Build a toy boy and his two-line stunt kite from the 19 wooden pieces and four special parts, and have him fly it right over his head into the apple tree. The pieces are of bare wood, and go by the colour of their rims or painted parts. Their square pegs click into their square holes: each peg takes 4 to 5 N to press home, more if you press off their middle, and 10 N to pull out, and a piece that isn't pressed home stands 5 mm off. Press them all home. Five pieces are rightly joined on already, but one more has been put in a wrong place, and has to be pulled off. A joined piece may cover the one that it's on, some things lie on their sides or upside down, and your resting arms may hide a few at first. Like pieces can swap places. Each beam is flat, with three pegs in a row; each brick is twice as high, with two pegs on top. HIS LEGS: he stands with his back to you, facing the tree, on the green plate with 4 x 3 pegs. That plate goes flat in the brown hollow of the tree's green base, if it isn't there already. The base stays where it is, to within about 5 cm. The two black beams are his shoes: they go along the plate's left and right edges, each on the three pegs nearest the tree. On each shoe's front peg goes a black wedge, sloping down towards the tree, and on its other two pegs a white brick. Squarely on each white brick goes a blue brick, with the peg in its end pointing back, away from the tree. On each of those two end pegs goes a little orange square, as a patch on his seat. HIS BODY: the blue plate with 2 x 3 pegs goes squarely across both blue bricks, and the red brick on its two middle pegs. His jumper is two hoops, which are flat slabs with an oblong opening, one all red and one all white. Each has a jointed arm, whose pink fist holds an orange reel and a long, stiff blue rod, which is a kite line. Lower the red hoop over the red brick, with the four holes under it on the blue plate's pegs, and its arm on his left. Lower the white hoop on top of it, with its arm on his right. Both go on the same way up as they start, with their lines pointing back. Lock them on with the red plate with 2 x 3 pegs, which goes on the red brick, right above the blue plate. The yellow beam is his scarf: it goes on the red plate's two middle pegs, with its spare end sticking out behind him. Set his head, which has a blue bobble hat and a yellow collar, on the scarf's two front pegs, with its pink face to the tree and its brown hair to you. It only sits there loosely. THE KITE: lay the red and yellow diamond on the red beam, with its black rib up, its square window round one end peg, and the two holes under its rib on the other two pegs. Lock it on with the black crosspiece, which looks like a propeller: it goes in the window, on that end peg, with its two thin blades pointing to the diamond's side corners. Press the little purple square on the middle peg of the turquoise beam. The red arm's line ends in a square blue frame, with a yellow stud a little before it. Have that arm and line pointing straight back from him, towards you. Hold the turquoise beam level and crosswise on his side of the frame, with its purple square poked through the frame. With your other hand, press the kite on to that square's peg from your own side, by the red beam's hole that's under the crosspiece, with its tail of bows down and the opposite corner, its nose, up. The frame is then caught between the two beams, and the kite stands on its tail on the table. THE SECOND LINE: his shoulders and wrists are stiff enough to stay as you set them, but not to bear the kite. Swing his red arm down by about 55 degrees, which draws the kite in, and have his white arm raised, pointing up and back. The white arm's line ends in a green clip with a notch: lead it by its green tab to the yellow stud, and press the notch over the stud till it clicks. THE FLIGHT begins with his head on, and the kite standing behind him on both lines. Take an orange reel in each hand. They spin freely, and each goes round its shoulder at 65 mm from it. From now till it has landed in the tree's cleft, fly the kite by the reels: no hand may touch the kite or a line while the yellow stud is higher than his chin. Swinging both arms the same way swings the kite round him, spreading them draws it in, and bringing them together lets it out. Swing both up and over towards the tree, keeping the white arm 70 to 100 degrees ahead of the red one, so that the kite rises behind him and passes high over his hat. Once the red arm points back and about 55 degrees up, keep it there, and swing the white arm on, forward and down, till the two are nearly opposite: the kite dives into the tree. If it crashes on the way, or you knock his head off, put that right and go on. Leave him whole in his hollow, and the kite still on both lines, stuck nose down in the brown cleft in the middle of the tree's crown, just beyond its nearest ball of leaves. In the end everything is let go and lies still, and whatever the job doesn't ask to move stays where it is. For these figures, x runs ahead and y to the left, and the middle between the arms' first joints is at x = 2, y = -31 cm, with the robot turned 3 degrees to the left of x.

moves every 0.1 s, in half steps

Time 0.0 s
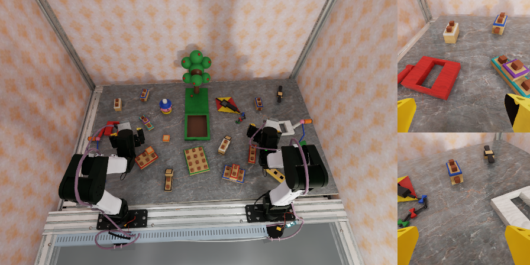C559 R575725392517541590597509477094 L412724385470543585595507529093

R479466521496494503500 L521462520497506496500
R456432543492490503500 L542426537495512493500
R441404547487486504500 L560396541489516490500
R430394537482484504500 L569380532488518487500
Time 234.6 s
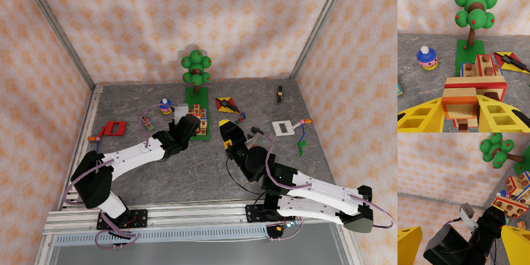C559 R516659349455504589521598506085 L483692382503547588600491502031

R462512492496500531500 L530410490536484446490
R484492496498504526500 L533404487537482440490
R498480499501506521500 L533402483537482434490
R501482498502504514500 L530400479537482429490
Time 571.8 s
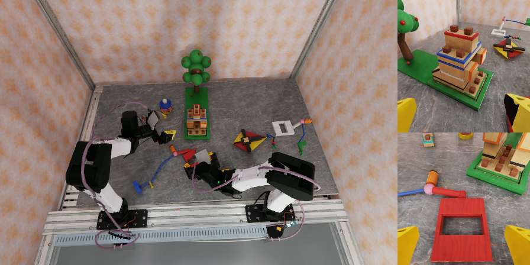C559 R494727350458551575587499549093 L466709386584527547549498413092

L501480503505502498500
L501480503505502498500
R496510504 L501482503505502498500
R492522512502500501500 L501482503505502498500
R490530515 L501482503505502498500
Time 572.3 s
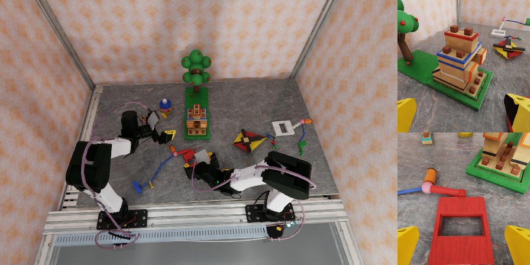C559 R494728351459552575587499549093 L466709386584527547549498413092

R488528516503498504500 L501482503505502498500
R486520515504498506500 L501482503505502498500
R487514513505496507500 L501482503505502498500
R487512512504496506500 L501482503505502498500
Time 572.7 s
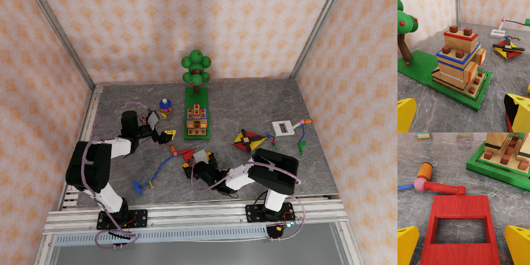C559 R493734354459551575587498549093 L466708386584526547549498413092

R492504507504498506500 L500484504
R493506505 L500484504
R494508504 L500484504
R495514506 L500484504
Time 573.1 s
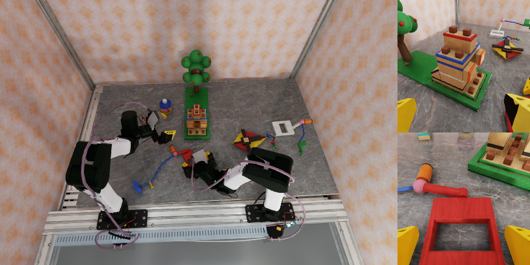C559 R492736355457550576587500549093 L466708386585526546548498412092

R495514506 L500484504
R495508506 L500484504
R494502504 L500484504
R497498501 L500484504
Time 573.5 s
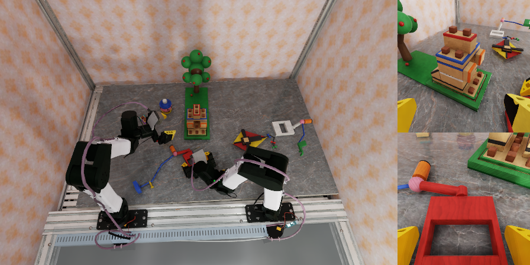C559 R491737356457550576587500549093 L466708386585526546548498412092

L500484504
L500486504
L501490503
L502494501
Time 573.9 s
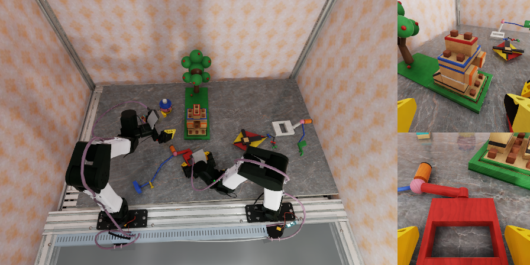C559 R491737356457549576587500549093 L466707386585525547548499412092

hold
hold
R501502498500498500460
R503502499501498498460
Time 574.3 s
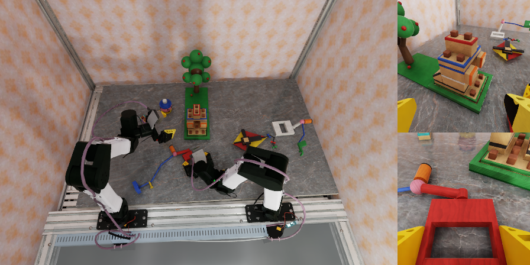C559 R491737356456549576587500550078 L466707386585525547548499412092

R503504499501498498460
R503504499500500500460
R503504499500500500460
R504504497
